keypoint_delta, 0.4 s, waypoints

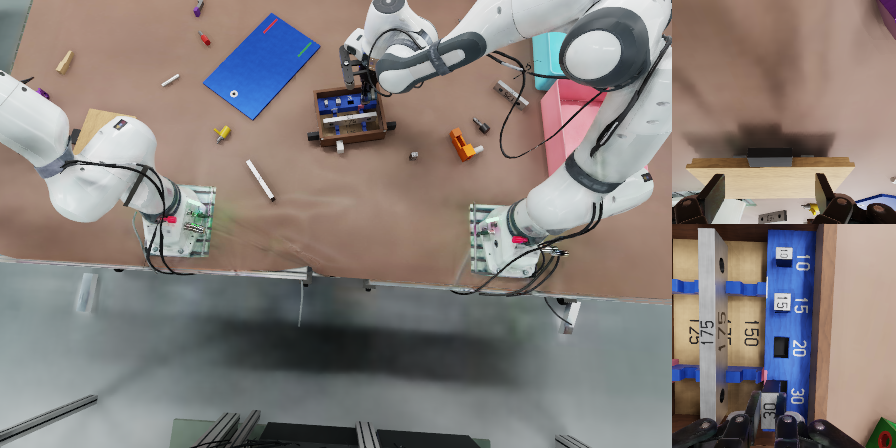R 100 961 637, -5 100 -1, -17 0 99, 14. L -882 949 522, 69 71 -14, 19 0 98, 73. Camera 1035, 0 98 22, 100 0 0

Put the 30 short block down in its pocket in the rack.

R491496496519501533525499507 L501500500498502504496502496
